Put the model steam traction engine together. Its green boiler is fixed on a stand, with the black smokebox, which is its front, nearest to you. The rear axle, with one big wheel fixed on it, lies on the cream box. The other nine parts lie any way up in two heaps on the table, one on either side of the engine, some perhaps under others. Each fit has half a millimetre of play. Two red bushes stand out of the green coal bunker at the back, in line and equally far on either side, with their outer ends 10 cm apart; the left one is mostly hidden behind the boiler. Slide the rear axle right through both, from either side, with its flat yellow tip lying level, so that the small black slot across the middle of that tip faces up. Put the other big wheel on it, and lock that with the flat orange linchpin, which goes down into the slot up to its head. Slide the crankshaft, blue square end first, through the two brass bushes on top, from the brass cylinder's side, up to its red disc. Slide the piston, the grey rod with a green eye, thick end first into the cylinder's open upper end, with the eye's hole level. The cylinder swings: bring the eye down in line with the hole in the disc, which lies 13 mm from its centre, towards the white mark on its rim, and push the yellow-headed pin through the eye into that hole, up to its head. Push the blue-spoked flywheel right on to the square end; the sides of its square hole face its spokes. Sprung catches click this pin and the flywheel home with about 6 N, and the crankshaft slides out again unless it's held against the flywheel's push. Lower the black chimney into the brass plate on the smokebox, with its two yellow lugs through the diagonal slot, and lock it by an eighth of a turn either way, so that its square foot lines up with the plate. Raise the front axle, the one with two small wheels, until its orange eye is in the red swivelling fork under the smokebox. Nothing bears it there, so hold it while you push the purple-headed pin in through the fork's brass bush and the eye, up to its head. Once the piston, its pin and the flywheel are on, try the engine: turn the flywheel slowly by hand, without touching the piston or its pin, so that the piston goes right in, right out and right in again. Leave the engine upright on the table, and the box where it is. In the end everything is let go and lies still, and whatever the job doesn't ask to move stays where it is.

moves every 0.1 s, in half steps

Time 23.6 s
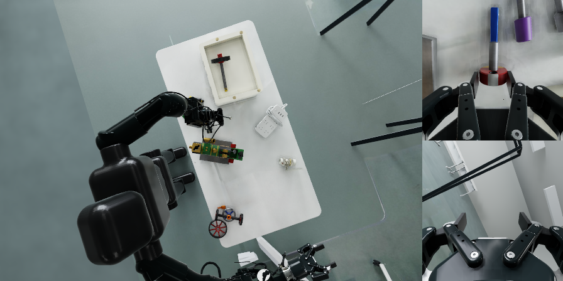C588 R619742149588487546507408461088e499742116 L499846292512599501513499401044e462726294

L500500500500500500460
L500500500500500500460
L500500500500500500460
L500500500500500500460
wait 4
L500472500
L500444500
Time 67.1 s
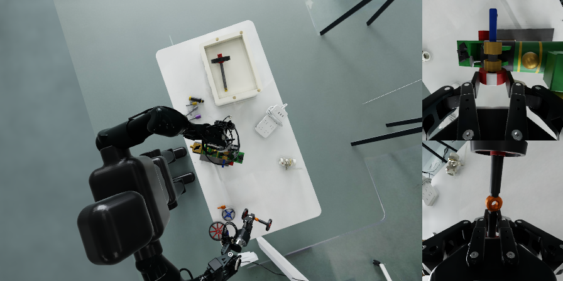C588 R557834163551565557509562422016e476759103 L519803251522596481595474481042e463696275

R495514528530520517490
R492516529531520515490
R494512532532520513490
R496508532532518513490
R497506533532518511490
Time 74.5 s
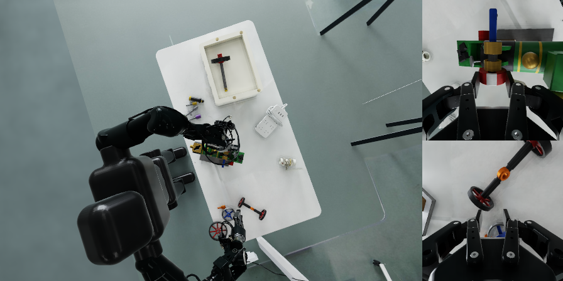C588 R539838165516584552526547416039e486749104 L519803251522596481595474481042e463696275

R481488494473472497500e533452509
R490480492475472494500
R485482495474472496500
R477488492473470497500
R487482496474470496500
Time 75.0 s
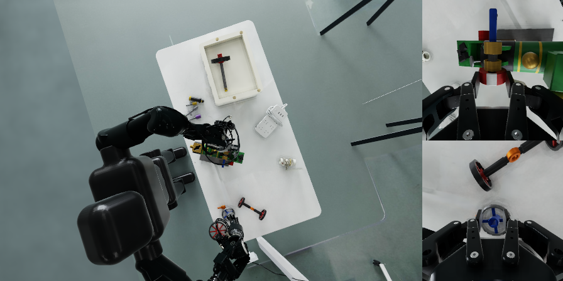C588 R532837161504596529551523417039e494737109 L519803251522596481595474481042e463696275

R487484496475472494500
R485486499477470494500
R480490502475470498500e535452547
R485494501474472496500
R485498506477470494500
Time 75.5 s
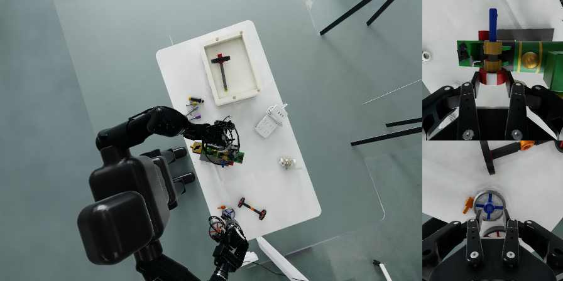C588 R527835158503600506571502429039e502727118 L519803251522596481595474481042e463696275

R485510506485480499500
R496514507496492501500e516488535
R501516503e513488530
R505512504
R503512505
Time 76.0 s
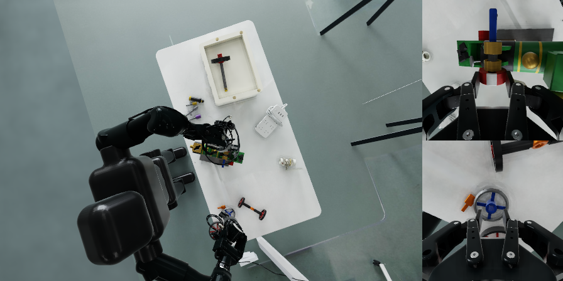C588 R526838159503600502575499434039e506725126 L519803251522596481595474481042e463696275

R498514499498498499500
R494516498e509490528
R498510499e508488526
R506498506
R503498503
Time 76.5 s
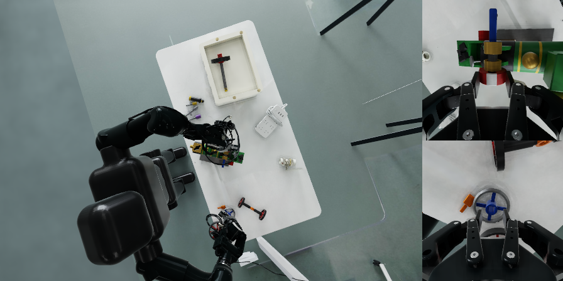C588 R525841159503600501575499434039e507724129 L519803251522596481595474481042e463696275

hold
hold
R498502506498506499500
R495506509496512501500
R495512509497506501500
R497516501e508496528
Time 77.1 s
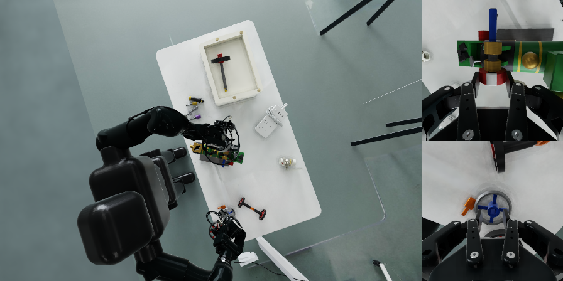C588 R525842160503600499572498430039e508725131 L519803251522596481595474481042e463696275

R498512499e507490530
R503508503
R503510505
R498510499
R496512499e504500520
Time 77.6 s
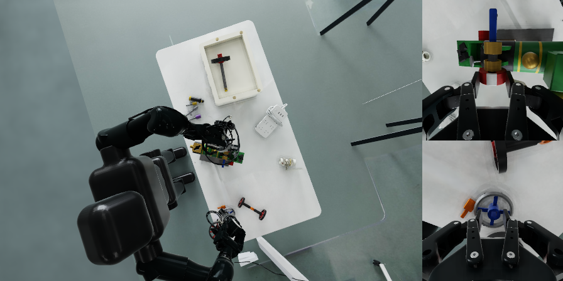C588 R525845160503600499572498431039e509725135 L519803251522596481595474481042e463696275

R499516497e504500525
R503510503
R501506503
R500508500
R498506499
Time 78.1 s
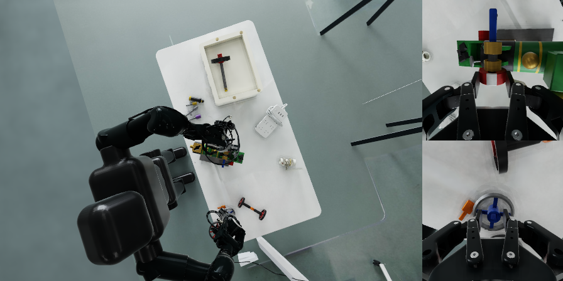C588 R525847161503600499572497431039e509725138 L519803251522596481595474481042e463696275

R498504499
R498502499500500500461
R498502499500500500461
R497502497500500500474
R496502499500500500477
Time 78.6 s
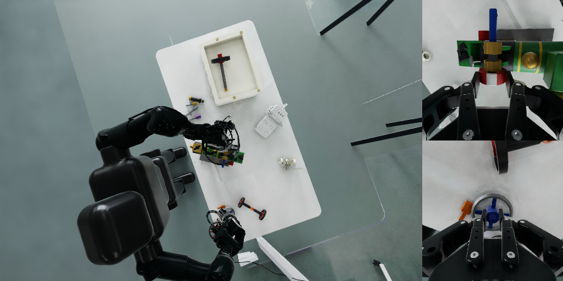C588 R525847161503600500572497431023e509725138 L519803251522596481595474481042e463696275

R496502499500502500477e501498509
R496502499499502502477
R500500500500500500490
hold
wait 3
R500472500
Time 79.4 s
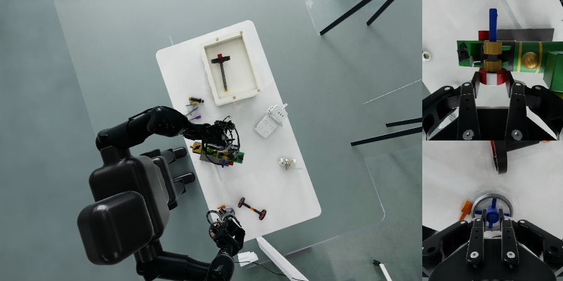C588 R525847161504600500572497430023e509725139 L519803251522596481595474481042e463696275

R499444502
R502438513512492489490
R500446525525486481490
R490456530530486480490
R491460533529488478490
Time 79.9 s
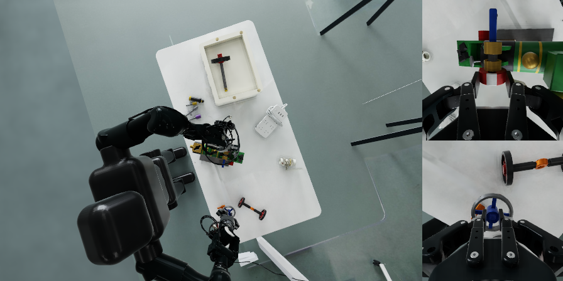C588 R525834166514598515577499437023e506714130 L519803251522596481595474481042e463696275

R487464538528488480490
R487466540528486480490
R489470540528486480490
R483474539527486482490
R483474539527486482490
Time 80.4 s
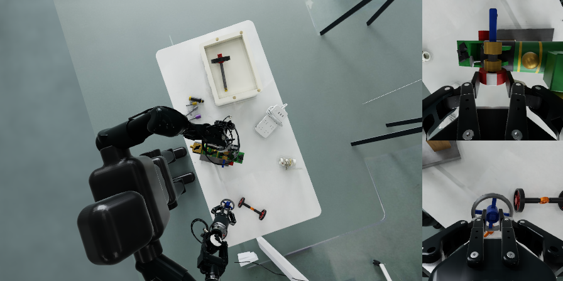C588 R522825178530584545586497449023e502714120 L519803251522596481595474481042e463696275

R482474540527486482490
R485476539527488482490
R483476539527486482490
R483476539525486481490
R483478539525486481490
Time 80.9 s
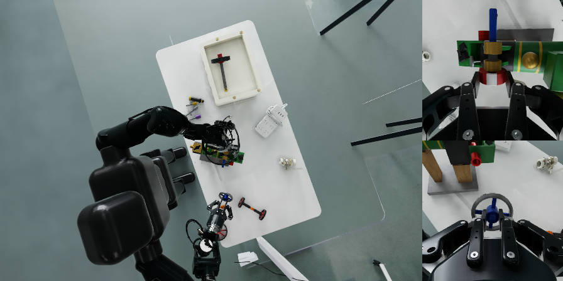C588 R519817190536563569591491460023e501720116 L519803251522596481595474481042e463696275

R482478542527486482490
R484478541528486480490
R484478541528486480490e494552487
R484480541525486481490e489556484
R486482535525486481490
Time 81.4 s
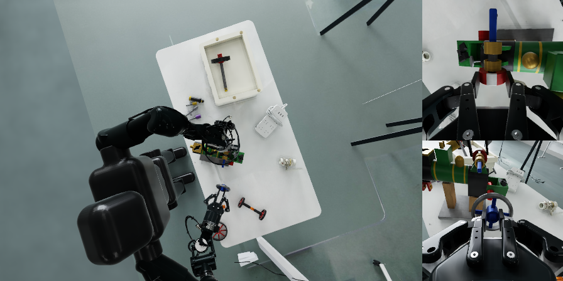C588 R516808202535535587594482470023e500732115 L519803251522596481595474481042e463696275

R488482536525486481490
R486480542527486482490
R485480544527486482490e482564496
R491494527514492490490e476548484
R494502517511494493490
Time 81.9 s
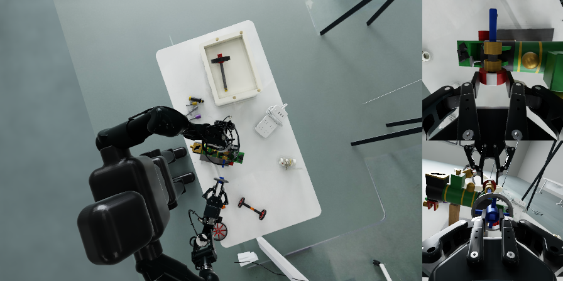C588 R513803212528511595593473476024e497744115 L519803251522596481595474481042e463696275

R494496523515492488490
R494492530517492487490
R494498519511494493490e480536496
R499504515e477530488
R501512509
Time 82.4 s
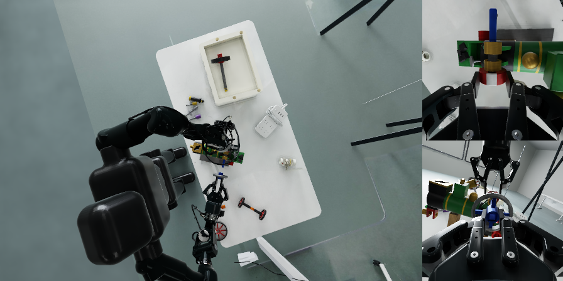C588 R512801217523500597592468478024e494752116 L519803251522596481595474481042e463696275

R503510511501500498490
R501504515
R501502515e480526496
R503502516503500499490e477528492
R503510505
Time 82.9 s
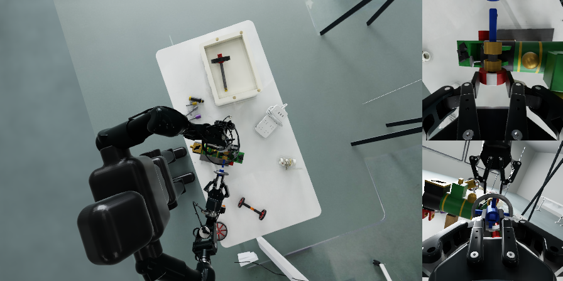C588 R513802220523498597592467478024e492756116 L519803251522596481595474481042e463696275

R497508503
hold
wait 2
R501500504
R501500509501500503490
R503500511
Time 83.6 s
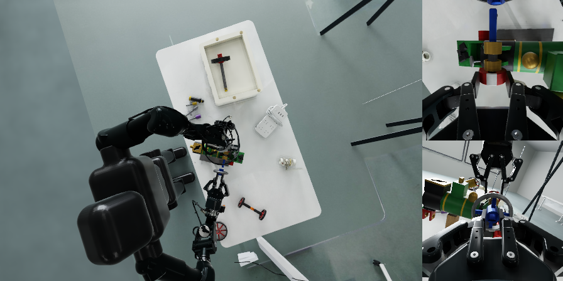C588 R513803222523498597592469478024e492757117 L519803251522596481595474481042e463696275

R504498512e488514498
R503498509e485514493
R501504503
R499504502
R501502503
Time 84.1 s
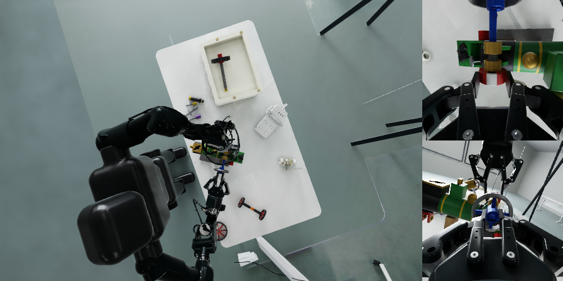C588 R514802223523498597592469478024e490759117 L519803251522596481595474481042e463696275

R501500503
R501500504
R501500504e491510497
R501500504e489510496
R497502508
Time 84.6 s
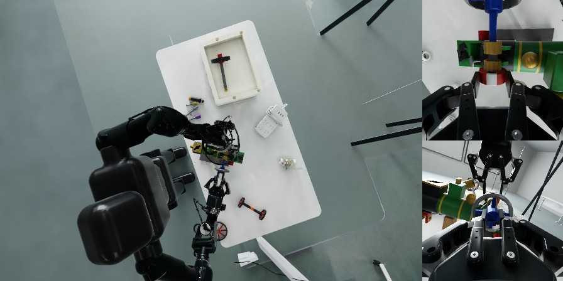C588 R514802224523498597592468477024e489760116 L519803251522596481595474481042e463696275

R499502515
R499500515
R499500515
R499500516
R499500516
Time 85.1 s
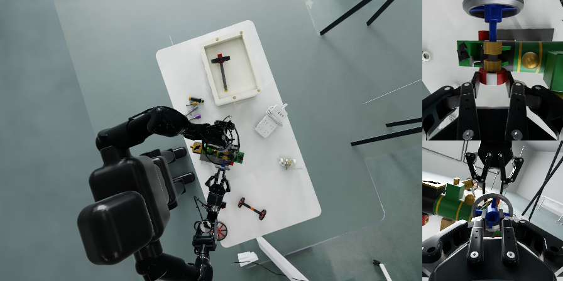C588 R515803227524498597592469477024e490761118 L519803251522596481595474481042e463696275

R499500516
R499500516
R499500516
R499500516
R500500500500500500490
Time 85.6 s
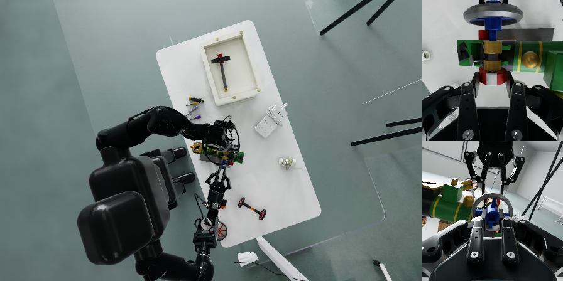C588 R516803229524498597592469477024e490762120 L519803251522596481595474481042e462696275

R500500500
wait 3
R500500506499500502490
R502500513499502504490
R501500511
R499500504
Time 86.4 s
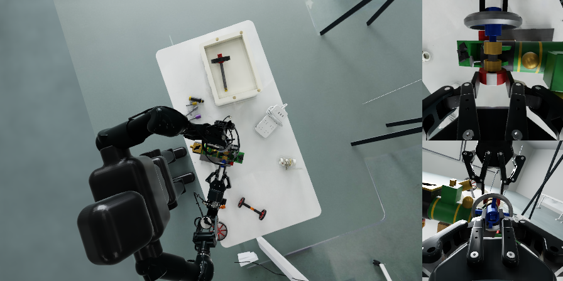C588 R516803231525499597592470476024e490762121 L519803251522596481595474481042e463696275

hold
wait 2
R500500506 L499500497
R499498508 L498500493502500501490
R499498508 L498500493
R499498508 L499500491
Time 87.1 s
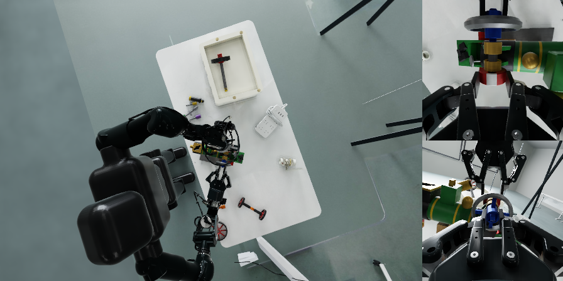C588 R516803232525499597592470476024e491763121 L519803251522596482595474481042e463696275

R501496511 L497500489
R499496510 L497500489
R499496508 L496500488
R497496508 L496500486
R498496506 L496500486
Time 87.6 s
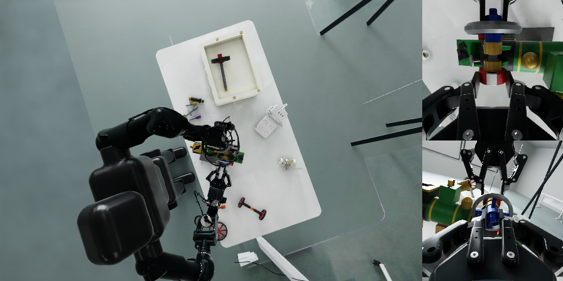C588 R517803233525499597592470476024e491763122 L519803251522596483595474481042e463695274

R497496508 L496500486
R497496508 L496500486
R498496506 L496500486
R498494506 L496500486
R498494506 L496500486
R498494506 L496500486
R498496506 L496500486
R498496506 L496500486
R498496506 L496500486
R498494506 L496500486
R498494506 L496500486
R498494506 L496500486
R498494506 L496500486
R498496506 L497500491
R499498504 L499500496
L501500498
R499498502 L500500500
hold
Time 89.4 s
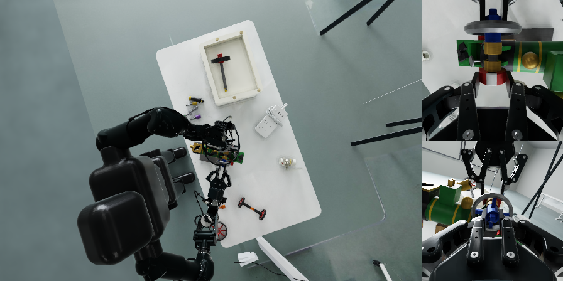C588 R517803233525499597592470476024e491763122 L519803251522596482595475481042e463696275

hold
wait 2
R499498502500500500506 L500500500500500500514
L500500500500500500514
L500500500500500500512
L503500503
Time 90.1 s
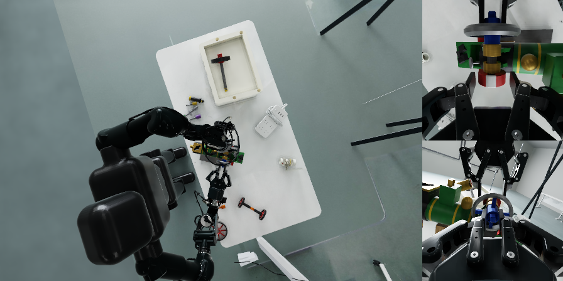C588 R517803233525499597592470476024e491763122 L518803251522596481595475480054e462695275

L503500503
L503498503
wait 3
L496474507
L489448513
L492446535497484495500
L494460557494470492500
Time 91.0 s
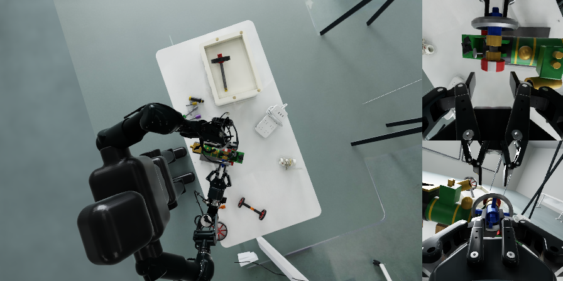C588 R517803233525499597592470476024e491763122 L517795256525595483595473488054e458690278

L494480544496480494500
L499490546496480494495
L501496559494472494495
L497498552495478496492
R499498502496498486500 L498502550495478496492
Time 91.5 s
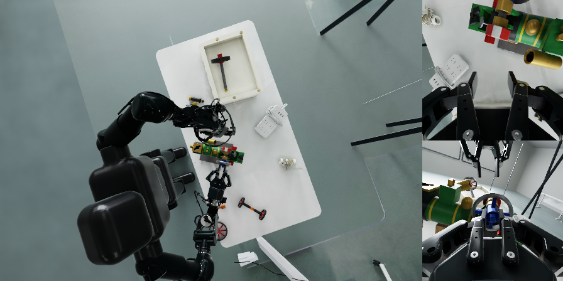C588 R517803233525499597592470476024e491763122 L517792268532593484595468506049e453688285

R499498502494498473500 L501504561496472494493
R499498502496500480500 L497504552497478497500
R499498502496500480500 L498504550495478496500
R499498502495500471500 L500504563494472494500
R499498502496500480500 L497504552496478494500
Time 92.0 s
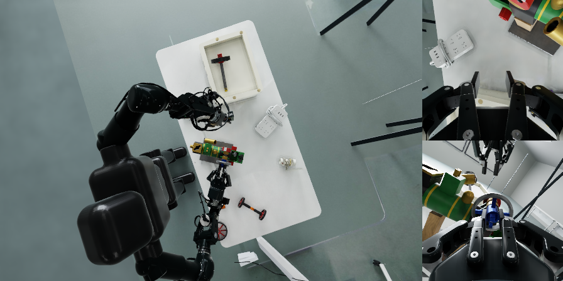C588 R516803233524499597582447479024e490764122 L518793283541591489588464530042e448689293

R499498502496500480500e482516492 L498504550496478494500
R499498502492500472500e478518490 L499504561494472494500
R497500501496502482500 L497504554497476497500
R497500501496500480500 L499504552495478496500
R497500501494500473500 L502504564494472494500
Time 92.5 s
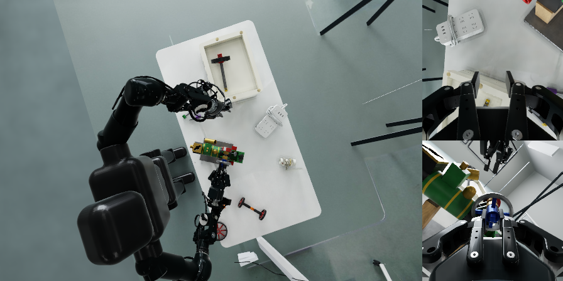C588 R516802233524499597568429482024e488766121 L518793297546588495578462549042e445691298

R497500501496500480500e480516496 L499504554497478495500
R497500501496500480500e477518494 L500502551497478495500
R497500501494500473500 L502502562494472494500
R497500501496500480500 L499504552496478494500
R497500501496500480500 L499504554496478494500
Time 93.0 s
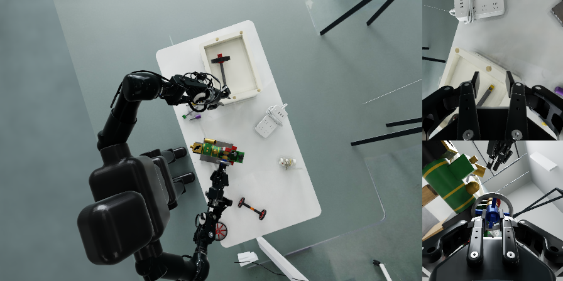C588 R516802233524499597553417485024e485768121 L519794309551586502566460564042e442693302

R497500501494500473500e480516497 L499504565494472494500
R497498501496498480500e476518496 L499504554497476495500
R496500501496500482500 L497504552497476495500
R497500501494500473500 L501504561494472494500
R497498501496500480500 L499504552497478497500
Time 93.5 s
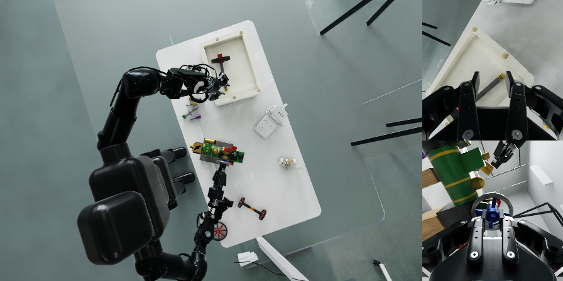C588 R516802233524498597531405491024e482770120 L519795325554584511545461580042e440697306

R497498501500500494500e482514498 L499504552497478497500
Re477516499 L502502562494474492500e491524520
R497500501 L499504552496480494500e490520518
L497504552496476494500
L500504563496472494500
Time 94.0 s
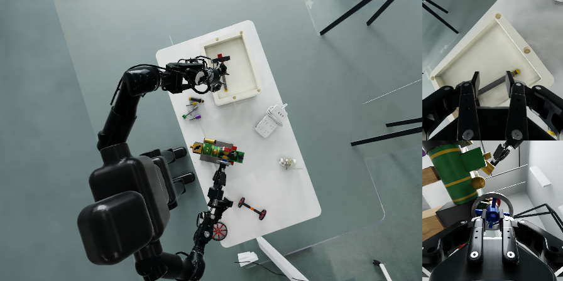C588 R516802233524498597530405491024e480772120 L520795337555582518528462588042e440701309

L497504552497478495500
Re479514499 L498504550496478494500
Re477516499 L501504561494472494500
L499504552497478497500
L501506549497480497500
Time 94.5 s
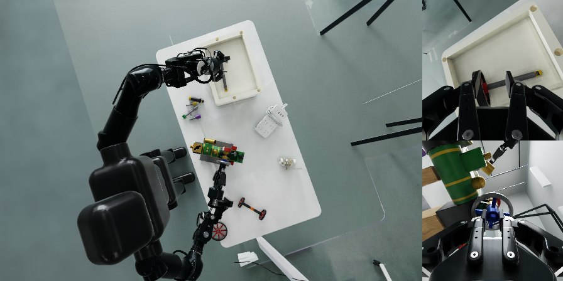C588 R516802233524498597529405491024e477774120 L520795354553580528504465594042e441707311

L501506559496474494500
L500506551497480495500
Re485510501 L499514540497482495500
Re483512501 L500518538495480496500
L498520537497482497500
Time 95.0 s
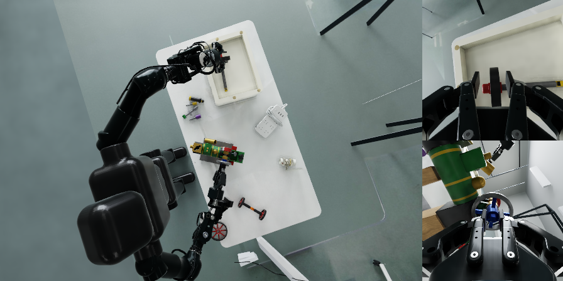C588 R516802233524498597529405491024e475775120 L520798366551579535484469594042e444715311

L501514528499488497500
L500520513498494499500
L503520503
L501522498
Re487508502 L500518500500498500500
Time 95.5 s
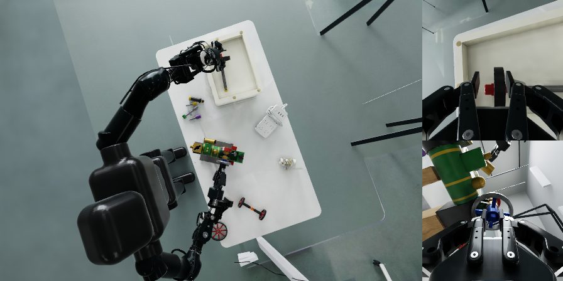C588 R516802233524498597529405491024e475775120 L520802369550578537479469593042e446720310

Re485510501 L500516500
L502516501
L500516500
L501512498
L501504498
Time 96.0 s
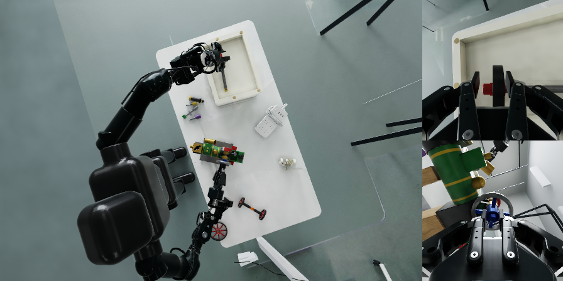C588 R516802233524498597529405491024e473776121 L520805369549579537479469593042e447723310

hold
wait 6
L501506503
L505512504
L502512501
L501512498
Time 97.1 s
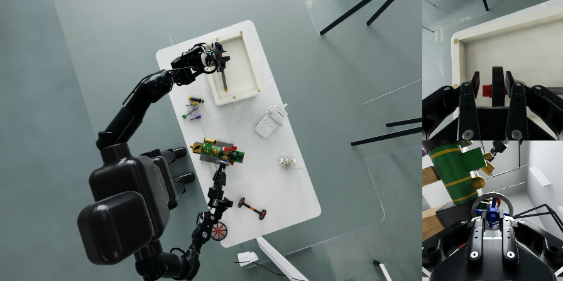C588 R516802233524498597529405491024e473776121 L520806370550578537479469593042e447725310

L502514501499502497500
L503512499
L498514499
L501514498
L499512497
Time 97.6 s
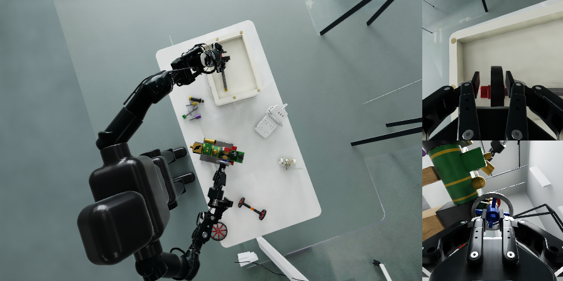C588 R516802233524498597529405491024e473776121 L521809370551578537479470593042e447728310

L499512497
L501514498
L501512498
L501510498
L498508499
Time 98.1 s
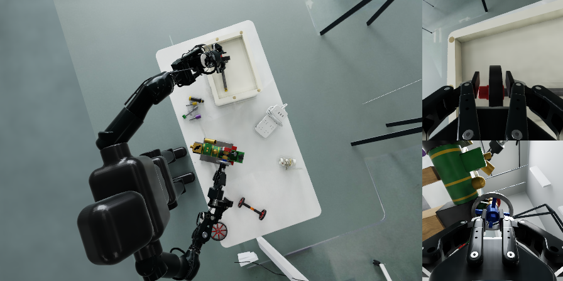C588 R516802233524498597529405491024e473776121 L521811370551578537479470593042e448730309

L499508497
L501504498
L501502498499500502460
L499502497499500502460
L501504498500500500471
